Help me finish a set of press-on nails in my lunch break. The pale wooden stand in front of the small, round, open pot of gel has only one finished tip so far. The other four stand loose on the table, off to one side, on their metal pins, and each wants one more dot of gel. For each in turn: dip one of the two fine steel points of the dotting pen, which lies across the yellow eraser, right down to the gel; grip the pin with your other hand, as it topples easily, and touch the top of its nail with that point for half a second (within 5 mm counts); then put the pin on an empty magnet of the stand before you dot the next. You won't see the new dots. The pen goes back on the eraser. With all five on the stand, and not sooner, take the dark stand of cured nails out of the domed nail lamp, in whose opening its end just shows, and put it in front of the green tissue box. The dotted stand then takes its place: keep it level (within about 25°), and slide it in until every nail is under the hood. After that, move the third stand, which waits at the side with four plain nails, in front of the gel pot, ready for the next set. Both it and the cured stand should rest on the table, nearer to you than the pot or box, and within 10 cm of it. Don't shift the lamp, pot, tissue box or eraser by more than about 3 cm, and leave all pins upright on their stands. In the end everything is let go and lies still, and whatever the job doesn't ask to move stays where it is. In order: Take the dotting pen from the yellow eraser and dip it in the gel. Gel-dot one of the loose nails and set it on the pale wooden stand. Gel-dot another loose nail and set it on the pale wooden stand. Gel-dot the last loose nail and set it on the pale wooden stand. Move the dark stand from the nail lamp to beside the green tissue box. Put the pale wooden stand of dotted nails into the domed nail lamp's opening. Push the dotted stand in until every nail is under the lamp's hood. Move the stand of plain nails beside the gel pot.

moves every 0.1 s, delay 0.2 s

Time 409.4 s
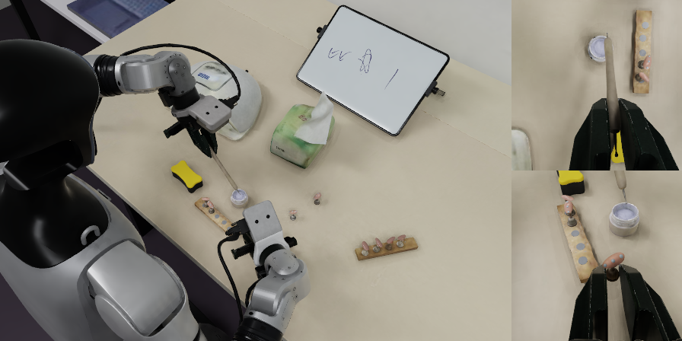C553 R487675354460545580590500544010e484651276 L472657379534589470431501427008e415619388

R496499505 L497500479
L498504491
L499504496
R500498501 L499502499
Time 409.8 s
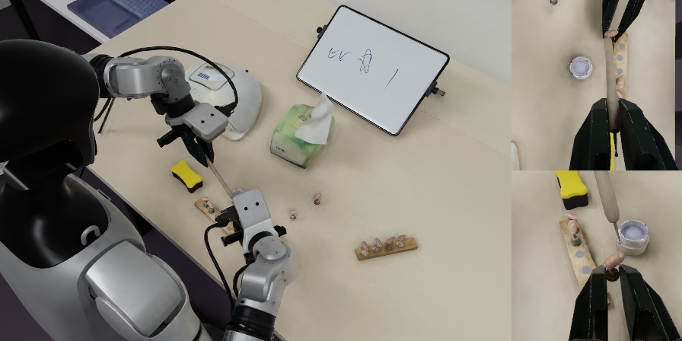C553 R484675357460546580590501544010e484653280 L471653370534589470431501427008e417618388

R500498501 L500502499
R500498501 L499502499
L500502499
L500502499
hold
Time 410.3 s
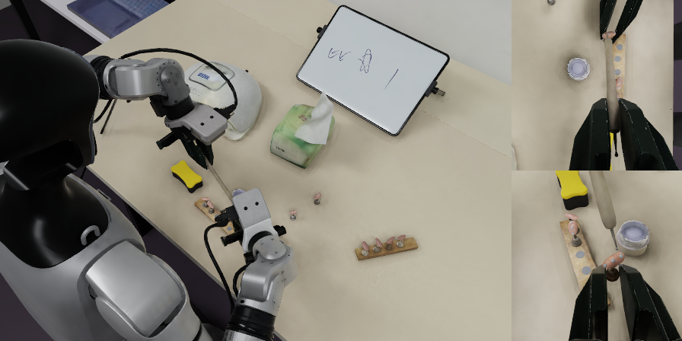C553 R484675358460546580590501544010e484653280 L471653370534589470431501427008e417618388

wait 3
L499504500
L499507500
L499506500
L500502500
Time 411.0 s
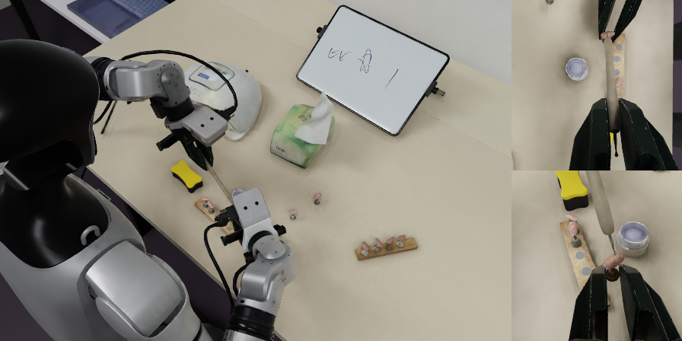C553 R484674358460546580590501544010e484653280 L471654369534589469432500427008e417619388

hold
hold
hold
hold
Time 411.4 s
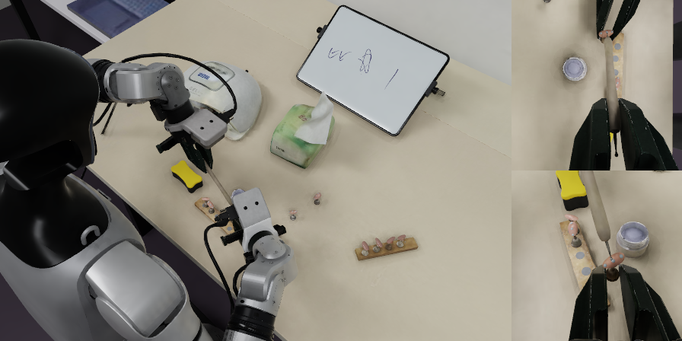C553 R484674358460546580590501544010e484653280 L471655369533589469432500427008e417619388

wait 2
L499496506
L498492510
R494500502 L500501522501499500493
R489501504 L504512532
R477502508 L505517532
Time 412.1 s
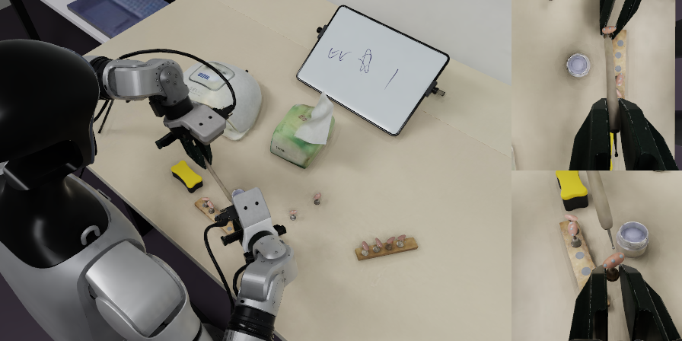C553 R484674358460545580590501544010e484653280 L471654371534589470431501427008e416618388

R470503511 L504515528
R474509508 L501509516
R483516504 L500504507
R492517501
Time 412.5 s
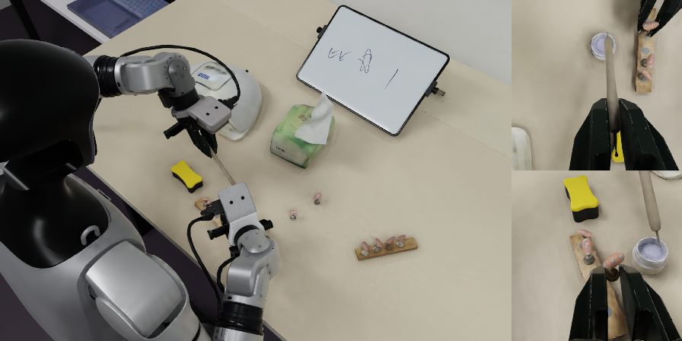C553 R478674361461545580590500544010e482655281 L472659381534589471432502426008e415619388

R495514500
R497508499
R497505499
R497503499499499500511
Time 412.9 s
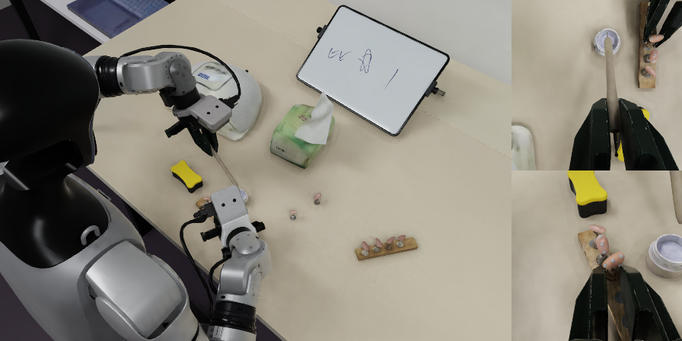C553 R475679362461545580590500544010e480656282 L472659382534589471432502427008e415619388

R496502499499499500511
R499496495499499500508
R501491490
R513489476
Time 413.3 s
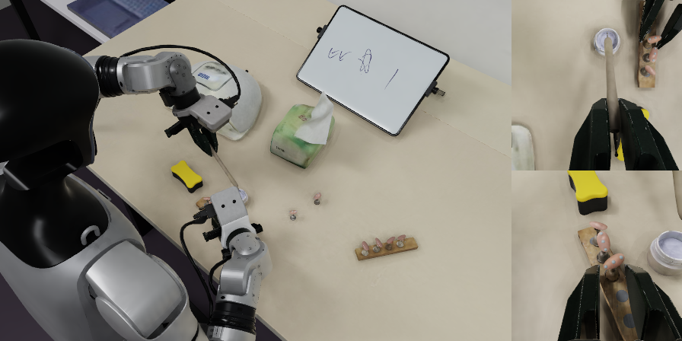C553 R475679362461546580590500544019e480655281 L472659382534589471432502427008e415619388

R522489465
R538491465
R549490471503499501500
R562494486502499501506 L500504500
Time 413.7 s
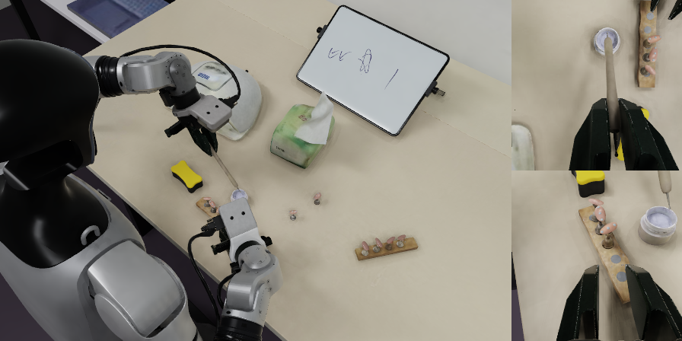C553 R481677353461548579590500544020e481652276 L472659382534589471432502427008e415619388

R567496497502500501506 L501508500
R559497515501500501505 L501512500
R550501522 L501514500
R533503521 L501512500
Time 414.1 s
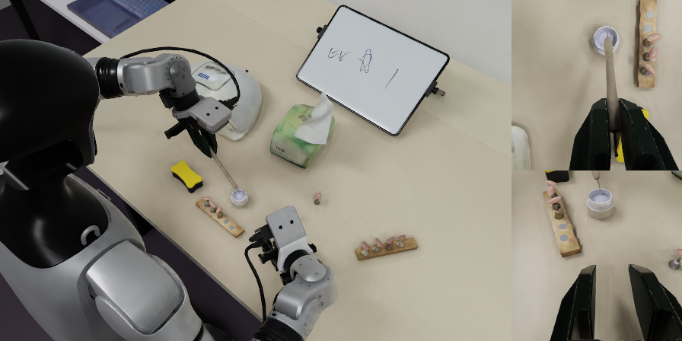C553 R501674350460546579589498546025e488648278 L472661382534589470432501426008e415620388

R522506514 L502509500
R510506505 L502505500
R505503501 L501503500
R502501499 L500502500
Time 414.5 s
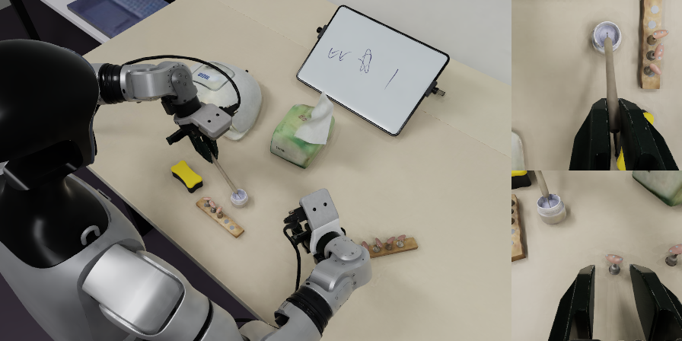C553 R512674357460546579589500545026e495646289 L472664382534589470432501426008e415622387

L500502500
L500502500
R502498500 L500502500
R501498500 L500502500
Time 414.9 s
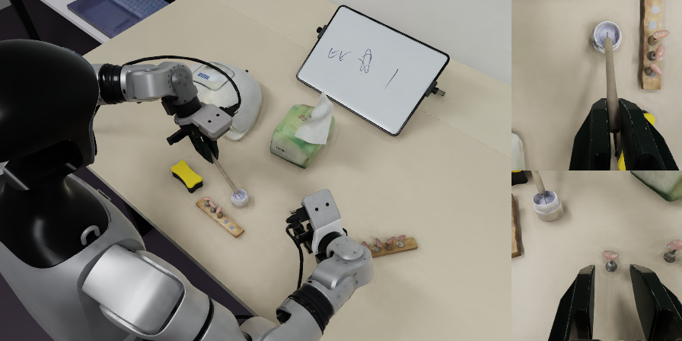C553 R513675357460546579589500545026e496646290 L472664382534589470432501427008e415622387

R501498500 L500502500
L500502500
hold
hold
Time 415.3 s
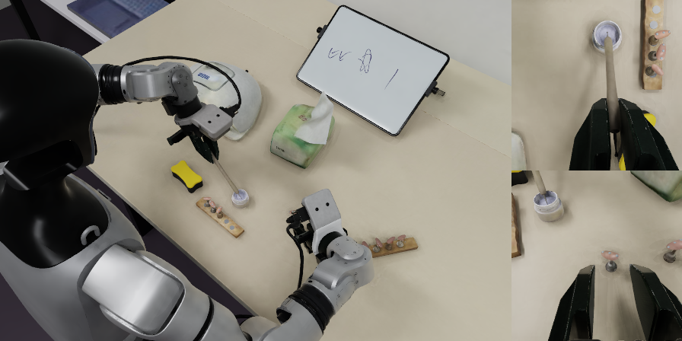C553 R513675357460546579589500546026e496646290 L472665382534589471432502427008e415622387

hold
R500503503 L499495500
R498508506 L500489500
R495514510 L500484500
R493519511 L501480500
R494517509 L502484499
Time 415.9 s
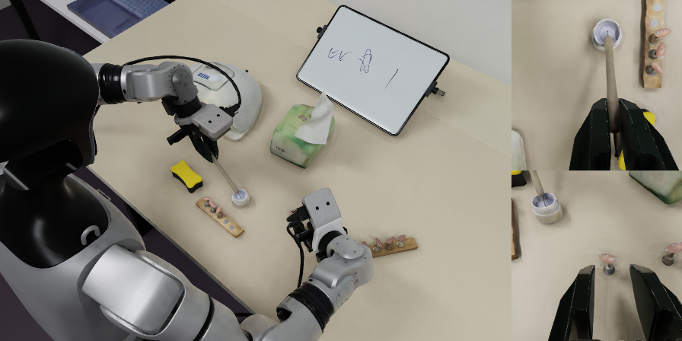C553 R513676358460545579589500545026e496646291 L472664383533590471433501426008e415622387

R495515507 L502488499
R496510505 L502492499
R497507503 L503492499
R498504501500499500489 L503492499
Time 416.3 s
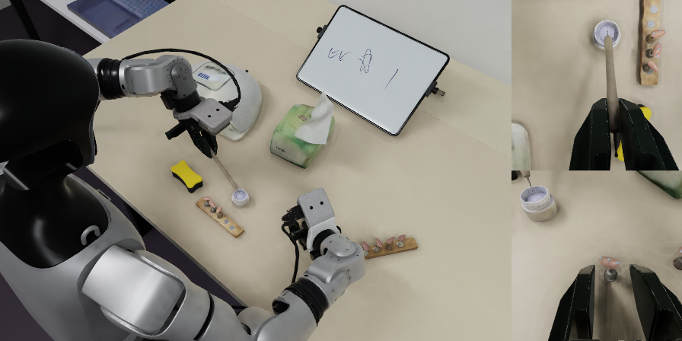C553 R511680361460546579589500545026e495648294 L472661383532590472433501426008e415620388

R498503501500499500489 L503492499
R497503501500499500484 L502494499
R497502501500499500489 L501497499
R498502501499499499495
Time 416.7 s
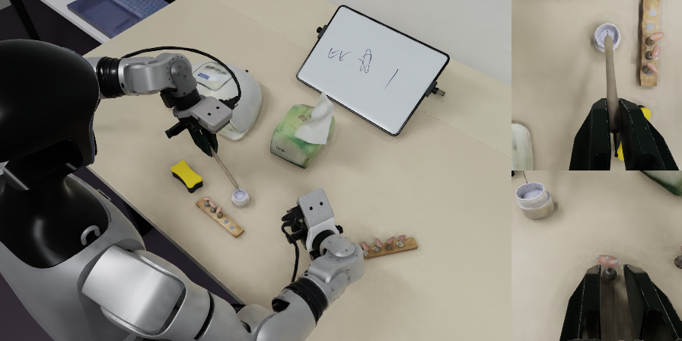C553 R511681362460545580589500545014e495648295 L472660383533590471433501426008e415620388

R498502500
R499502500
hold
R500501499500501501504
